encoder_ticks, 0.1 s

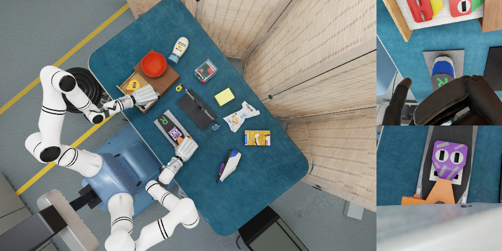R joints 72 -90 5 -115 -11 84 -39, 376 -78 110, -9 45 -89, 98 19 0, 19, tips -30 84 133, -35 118 132, -30 80 72, -46 83 66, -64 89 60. L joints -70 -64 6 -125 16 69 33, 381 194 152, -12 -48 -87, 99 -11 -7, 82, tips 36 54 139, 38 149 136, 32 81 71, 49 85 65, 65 90 57. Camera 438 -59 1235, 2 3 -100, 78 -63 -1
2866,1025,2105,739,1926,3004,1604,19,-30,84,133,-35,118,132,-30,80,72,-46,83,66,-64,89,60,1254,1323,2113,620,2226,2829,2421,82,36,54,139,38,149,136,32,81,71,49,85,65,65,90,57

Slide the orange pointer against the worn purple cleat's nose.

2886,1068,2130,717,1966,2979,1591,44,-31,77,136,-35,126,135,-29,80,72,-46,83,66,-64,89,60,1254,1323,2113,620,2226,2829,2421,87,36,55,139,38,149,136,32,81,71,49,85,65,65,90,57
